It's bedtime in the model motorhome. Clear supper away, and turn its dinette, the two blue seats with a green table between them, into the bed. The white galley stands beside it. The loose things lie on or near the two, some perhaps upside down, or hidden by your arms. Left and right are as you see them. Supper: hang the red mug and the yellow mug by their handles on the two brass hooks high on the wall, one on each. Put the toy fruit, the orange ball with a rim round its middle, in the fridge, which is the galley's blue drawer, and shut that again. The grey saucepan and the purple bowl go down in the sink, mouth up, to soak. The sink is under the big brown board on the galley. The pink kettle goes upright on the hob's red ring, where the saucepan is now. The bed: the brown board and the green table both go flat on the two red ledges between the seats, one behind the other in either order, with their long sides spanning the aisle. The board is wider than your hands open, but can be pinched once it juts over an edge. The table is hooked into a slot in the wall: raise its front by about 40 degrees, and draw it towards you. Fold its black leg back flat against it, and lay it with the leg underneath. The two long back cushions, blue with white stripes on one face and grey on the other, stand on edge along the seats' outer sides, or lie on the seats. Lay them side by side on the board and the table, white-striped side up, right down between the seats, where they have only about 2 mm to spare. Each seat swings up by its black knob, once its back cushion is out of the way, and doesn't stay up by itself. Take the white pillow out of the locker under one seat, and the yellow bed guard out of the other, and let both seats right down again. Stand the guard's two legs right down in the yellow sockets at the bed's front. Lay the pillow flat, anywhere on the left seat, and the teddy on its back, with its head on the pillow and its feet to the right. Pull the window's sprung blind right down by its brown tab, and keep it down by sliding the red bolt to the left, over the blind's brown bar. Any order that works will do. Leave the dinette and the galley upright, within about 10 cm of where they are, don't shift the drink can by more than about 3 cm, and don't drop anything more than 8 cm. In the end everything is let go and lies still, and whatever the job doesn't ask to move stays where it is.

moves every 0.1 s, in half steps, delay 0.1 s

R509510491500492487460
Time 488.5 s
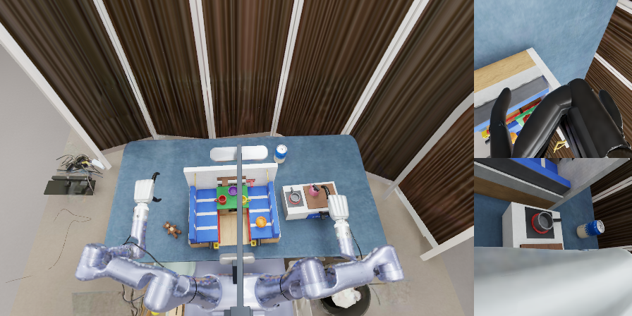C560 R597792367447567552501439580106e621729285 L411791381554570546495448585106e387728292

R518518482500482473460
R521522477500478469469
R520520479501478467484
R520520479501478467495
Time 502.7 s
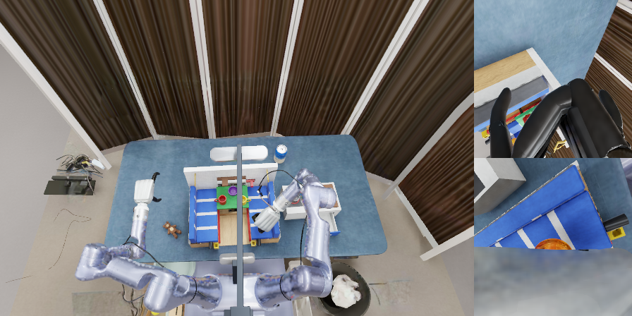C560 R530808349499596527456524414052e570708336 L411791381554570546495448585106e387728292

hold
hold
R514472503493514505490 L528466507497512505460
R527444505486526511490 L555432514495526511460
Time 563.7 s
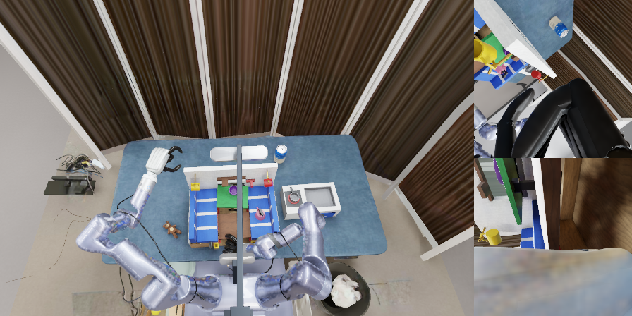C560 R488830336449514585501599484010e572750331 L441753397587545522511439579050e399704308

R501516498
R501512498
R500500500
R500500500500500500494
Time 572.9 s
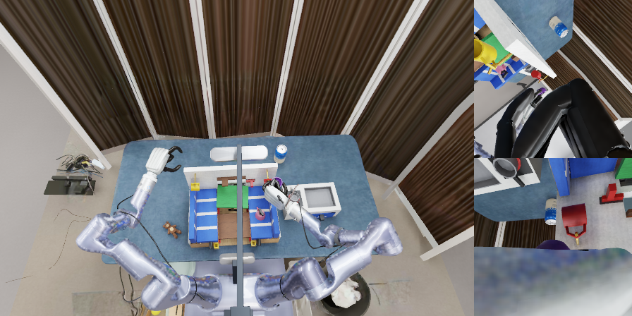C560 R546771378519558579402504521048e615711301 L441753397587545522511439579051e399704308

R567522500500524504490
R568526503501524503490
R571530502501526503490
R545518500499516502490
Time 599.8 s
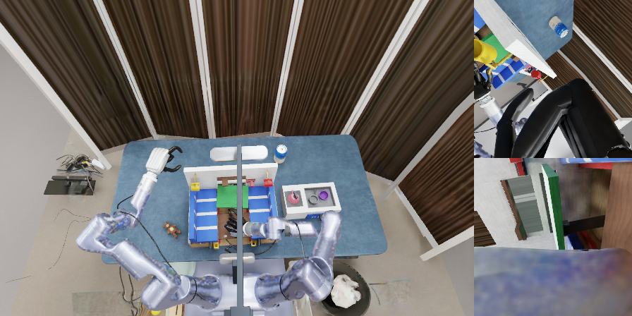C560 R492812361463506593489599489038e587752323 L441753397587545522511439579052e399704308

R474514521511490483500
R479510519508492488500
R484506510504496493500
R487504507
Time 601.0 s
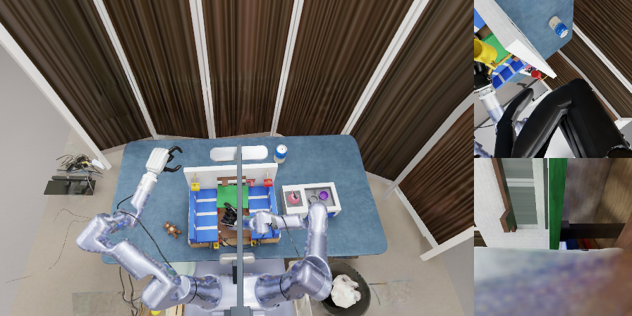C560 R487815368458504591502600497038e577749330 L441753397587545522511439579052e399704308

hold
hold
R492500503500498500491
R485500508500498500491
R488500505502498501471
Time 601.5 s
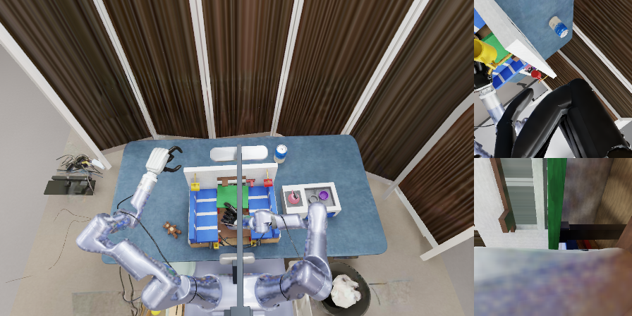C560 R487816369457504590503600497031e576749330 L441753397587545522511439579052e399704308

R490498497501498503474
R496500496499500502495
R496500496500500500495
R496500496500500500495
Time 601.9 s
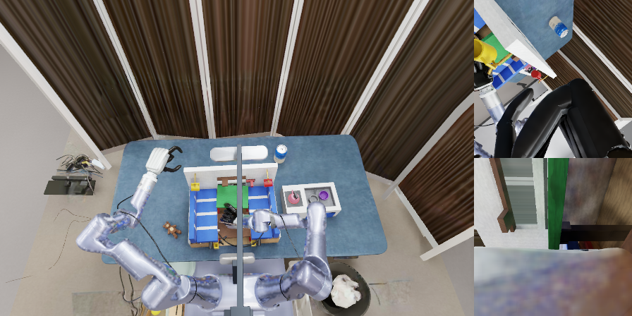C560 R486816370457503590502600498009e576748330 L441753397587545522511439579052e399704308

R498496490496488500495
R500492487491478500495
R504480497478488500495
R502470505469498500495
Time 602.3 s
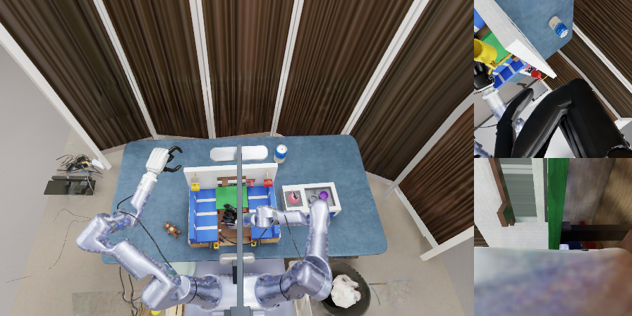C560 R486814368448508585503600493010e577743332 L441753397587545522511439579052e399704308

R500466509464504500495
R499466511463504497495
R499466511463504497495
R499466511463504497495
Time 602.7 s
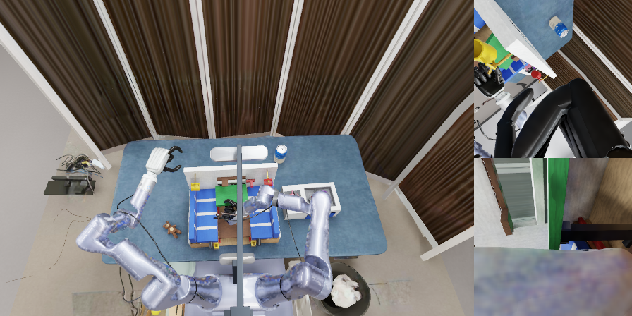C560 R486808370448529580505595469010e574732336 L441753397587545522511439579052e399704308

R500468513463502497495
R496470512465502498495
R495470511465502498495
R494470513463500497495
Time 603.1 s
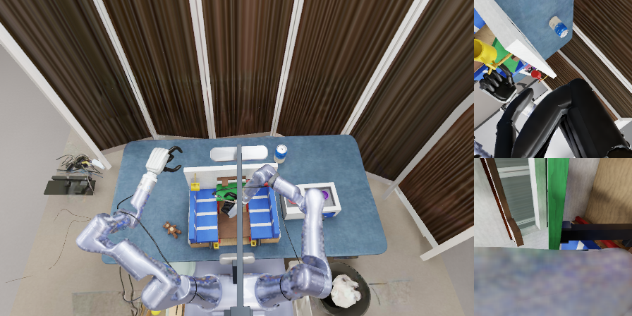C560 R486802374450549571506584447010e566729337 L441753397587545522511439579052e399704308

R496482496478500500495
R496496480493502501495
R502502479
R502502487
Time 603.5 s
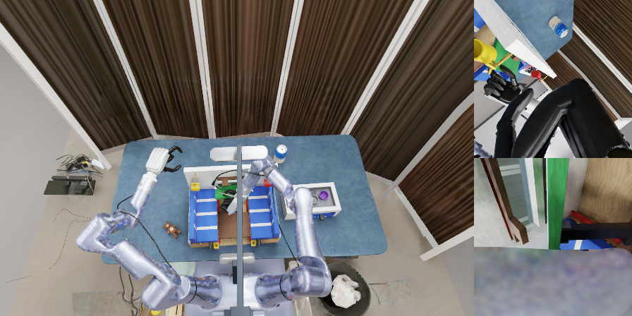C560 R485799372450558564506577436010e557728338 L441753397587545522511439579052e399704308

R503500495
R503500490
R504500488
R504500488
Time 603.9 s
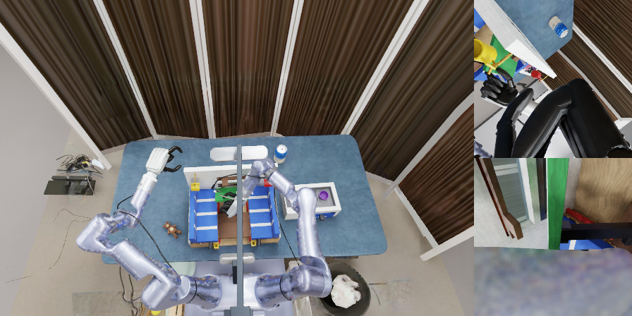C560 R485799370450558564506577436010e560728338 L441753397587545522511439579052e399704308

R504500496
hold
R503500504
hold
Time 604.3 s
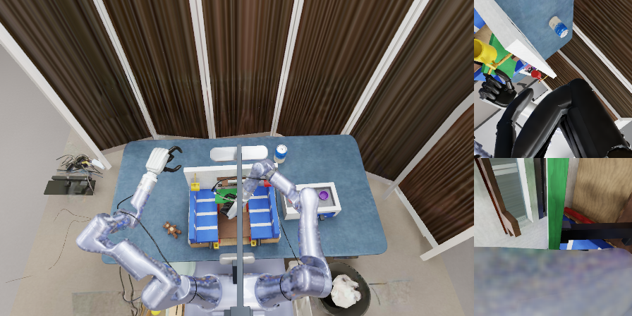C560 R486799369450558564506577436010e563728338 L441753397587545522511439579052e399704308

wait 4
R504498470511500501495
R505498440521498502495
R503498450519494503495
R502500456514498503495
R504504444514500503495
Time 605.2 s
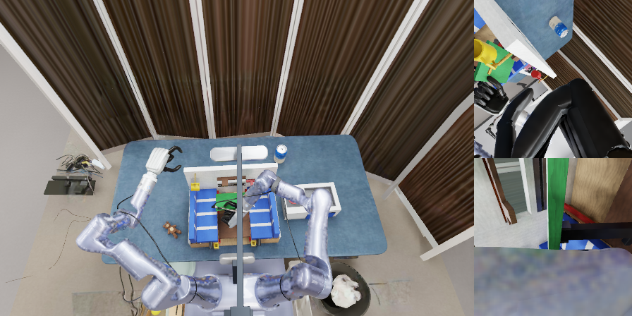C560 R487799359449550570506583445010e573727336 L441753397587545522511439579052e399704308

R504508435513496502495
R503506441515498501495
R503506437517498502495
R502506438514496503495
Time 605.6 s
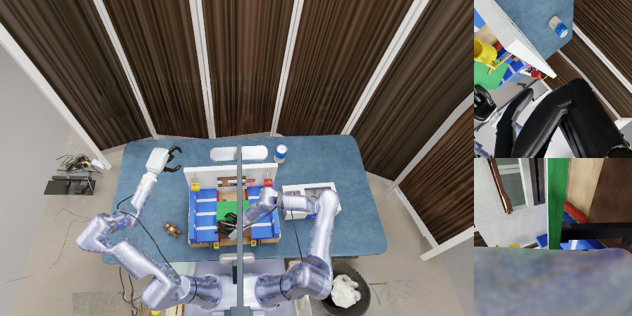C560 R488801347450543575505588453010e579725335 L441753397587545522511439579052e399704308

R503512441519496503495
R501518436526496502495
R497516440521492502495e479550503
R491524469516492504495e488562496
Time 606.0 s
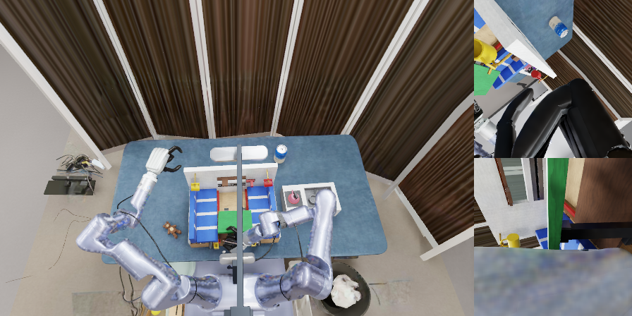C560 R489804334450533580504593465010e578727335 L441753397587545522511439579052e399704308

R497540492513498502495
R497528514507498499495
R495508536
R495498558
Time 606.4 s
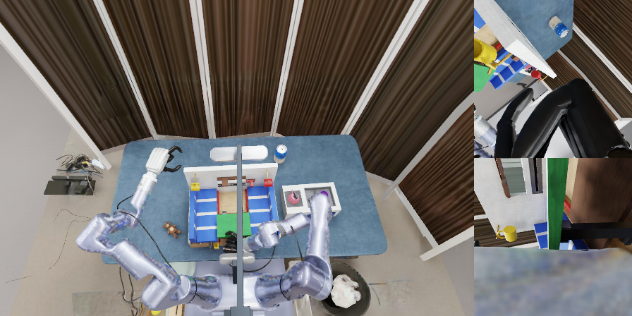C560 R489809334448527581505596472010e577735334 L441753397587545522511439579052e399704308

R493496563
R493496568
R492496565
R492496565
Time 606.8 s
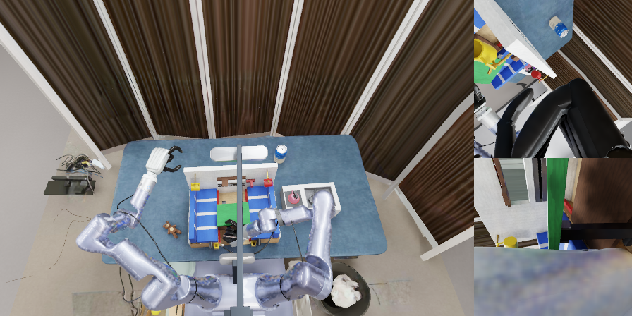C560 R488809347447526581505596472010e578729335 L441753397587545522511439579052e399704308

R492496565
R495496564
R494498562e493510501
R493498550e493514501
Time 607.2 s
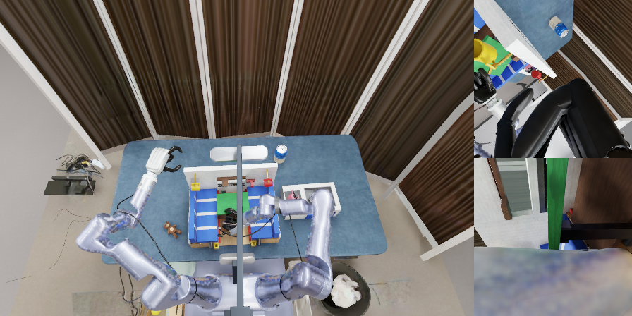C560 R487809361447526581505596473010e577727335 L441753397587545522511439579052e399704308

R495500533
R497488496510502503495
R498472468523500503495
R494466468537492503495
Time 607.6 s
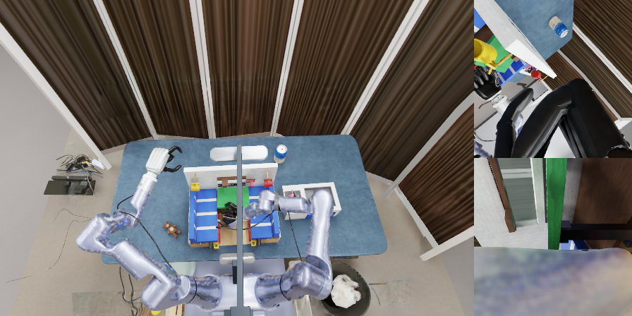C560 R487808365450522584503597476010e577728335 L441753397587545522511439579052e399704308

R496470487542494501495
R495488497542494501495
R494504504541496503495
R499516502530498502495
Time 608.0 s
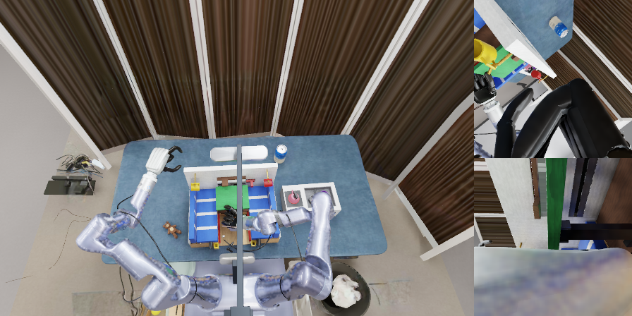C560 R487803363448497585502600504010e578734334 L441753397587545522511439579052e399704308

R496520494521498502495
R496520480508500502495
R499520466496500500495
R502526456487500498495
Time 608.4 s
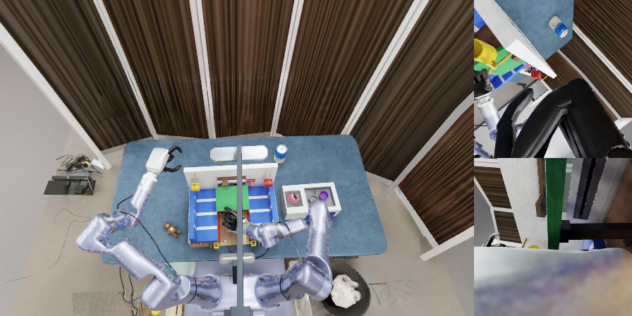C560 R487806361448486584501599517010e578746330 L441753397587545522511439579052e399704308

R504534453483500498495
R505528469487500498495
R508528479488502496495
R503524481487502498495
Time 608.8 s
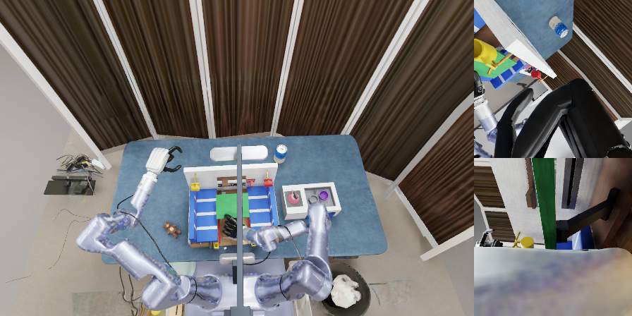C560 R487811354447493585501600509010e578748330 L441753397587545522511439579052e399704308

R500524478485500499495
R498512486491500500495
R496508491496500504495
R494510490496498507495
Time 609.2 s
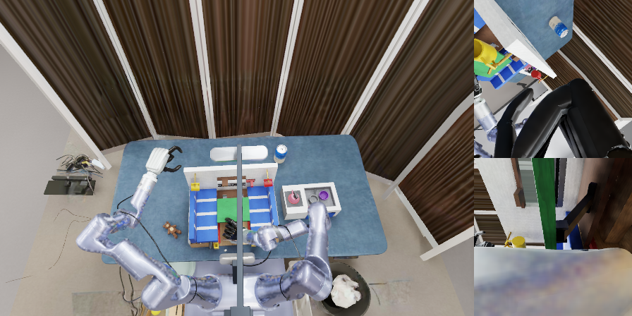C560 R487815351448500585501600501010e579748329 L441753397587545522511439579052e399704308

R495514488496498507495
R495512488496500507495
R493512487494500508495
R492512489494500508495
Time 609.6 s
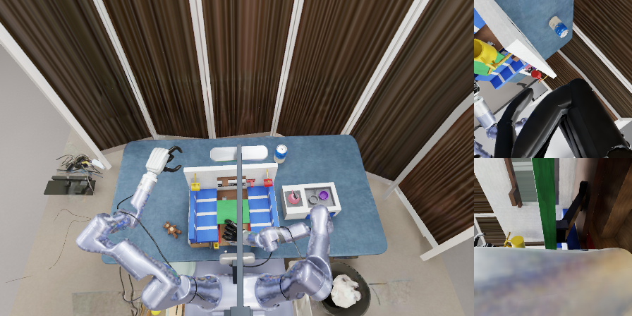C560 R487817350448499585497600499010e581751327 L441753397587545522511439579052e399704308

R495508493
R496502494
R497500496
R497500496
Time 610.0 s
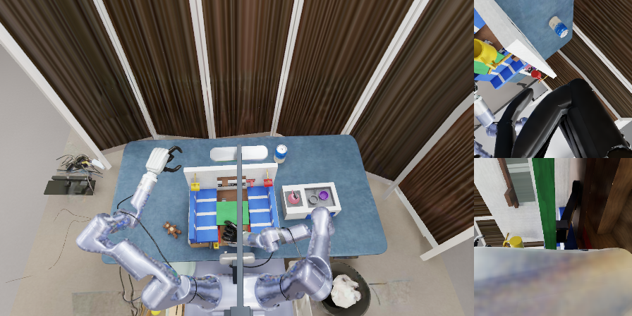C560 R486818349448500585494600497010e582752326 L441753397587545522511439579052e399704308

R497500496
R497500496
R497500496
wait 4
R499506497502498505495
R500512496504496511495
R503514495503498513495
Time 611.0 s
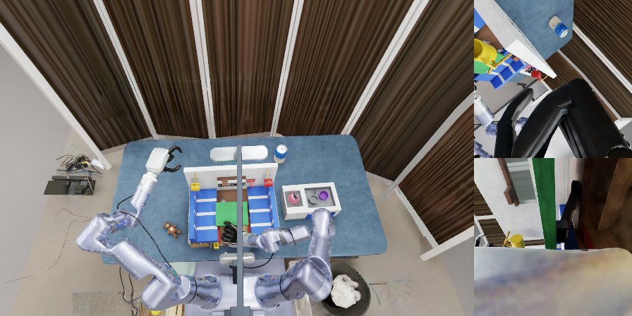C560 R486819348447497585491600498010e583754324 L441753397587545522511439579052e399704308

R502510496502498510495
R505506498
R512504499
R514502503
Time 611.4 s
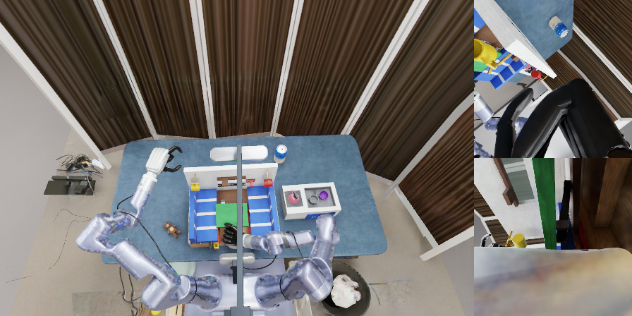C560 R486821347446493584485599498010e587757320 L441753397587545522511439579052e399704308

R510508503501500494495
R504512502502500487495
R501514498502500487495
R499508497501500494495
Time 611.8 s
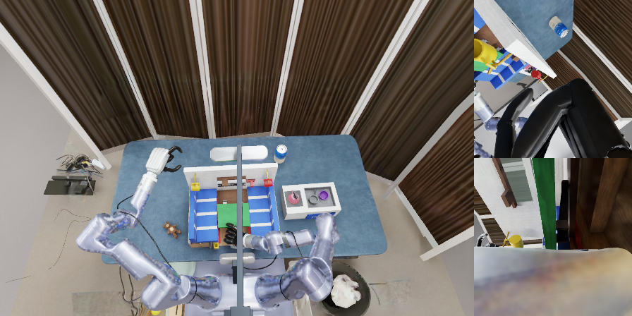C560 R488822347446495584491600499010e586756321 L441753397587545522511439579052e399704308

R499510497500500491495
R498512499499500488495
R498510499500500491495
R500506496
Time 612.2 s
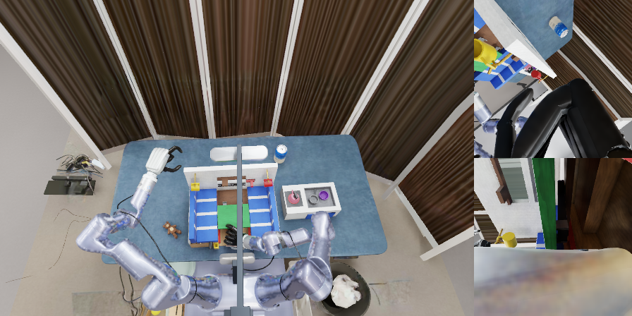C560 R488825347445499584497600499010e583756323 L441753397587545522511439579052e399704308

R500504491
R500502487498498499495
R501502485
R501502485
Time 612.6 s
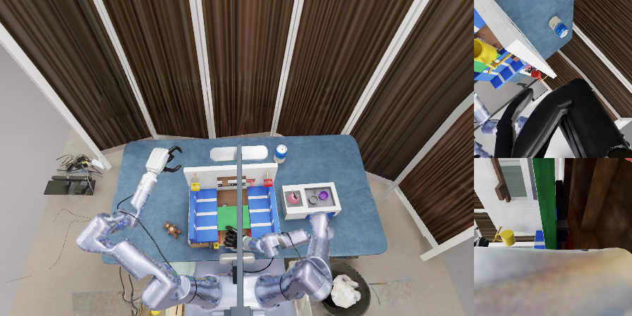C560 R488825345445500583498600499010e582757323 L441753397587545522511439579052e399704308

R500502487498498499495
R500502487
R500502482497496501495
R500502487
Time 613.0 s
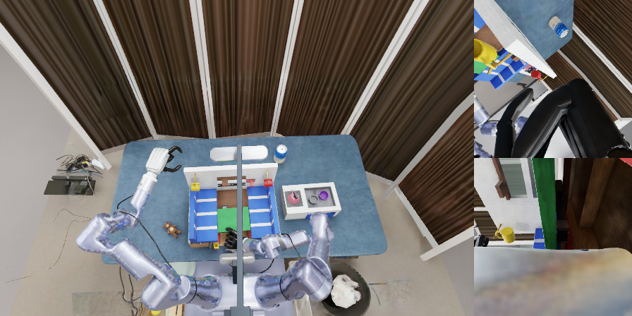C560 R488826342444501583499600498010e582757322 L441753397587545522511439579052e399704308

R499502488
R499500488500498500495
R501502485498496499495
R500502487
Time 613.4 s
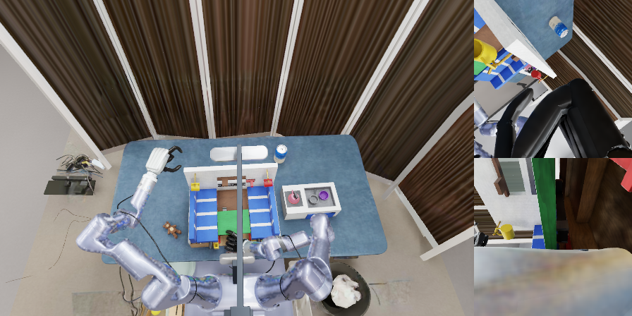C560 R488826340443501582499600497010e583758322 L441753397587545522511439579052e399704308

R499502484497498501495
R499502484
R499502484497496501495
R500502487
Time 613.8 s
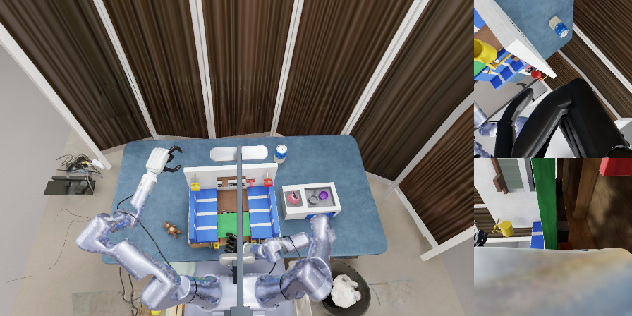C560 R488827337441502581499600496010e583758321 L441753397587545522511439579052e399704308

R499502484
R498508486
R499512488
R501512494
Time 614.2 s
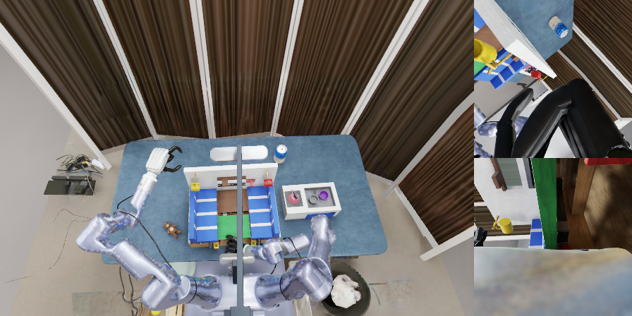C560 R488827334440503580499600496010e584759320 L441753397587545522511439579052e399704308

R500516496501498498495
R499516497504498500495
R499510502
R500504500
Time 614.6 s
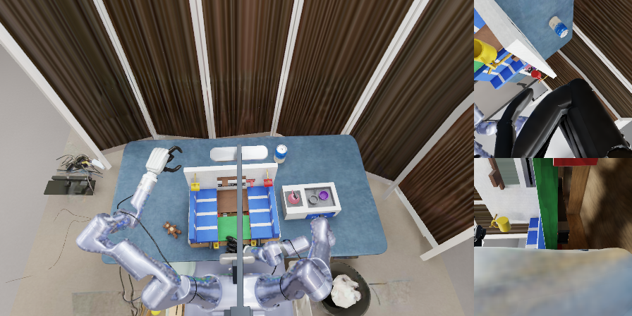C560 R488830334440501580499600497010e584761318 L441753397587545522511439579052e399704308

hold
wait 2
R500500500500500500529 L525514490504502509495
R500500500500500500529 L552528481510504516495
R500500500500500500517 L568534476511506514500
